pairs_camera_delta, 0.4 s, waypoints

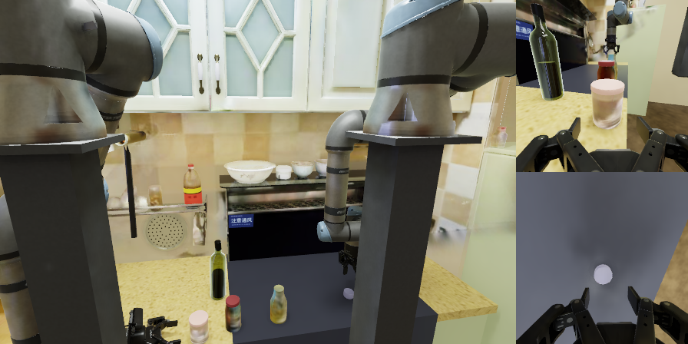R 413 465 1110, 0 97 22, 46 20 -86, 64. L -281 572 894, 89 12 43, 40 21 -89, 87. Camera 815, 0 -97 -23

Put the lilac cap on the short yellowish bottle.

R: position x=+2 y=+85 z=+29 rotation rx=+0.2 ry=+0.1 rz=+0.0 grip=-1 | L: position x=+0 y=+0 z=+0 rotation rx=+0.0 ry=-0.1 rz=+0.0 grip=+1
